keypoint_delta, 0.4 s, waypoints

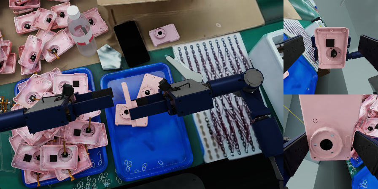R -23 667 164, -97 1 -25, -12 87 48, 67. L -86 646 188, 97 -1 24, 11 -87 -47, 85. Camera 868, -1 96 29, 100 1 0

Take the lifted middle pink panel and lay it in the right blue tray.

R500498501498509505501490494 L537494509501501502495508506
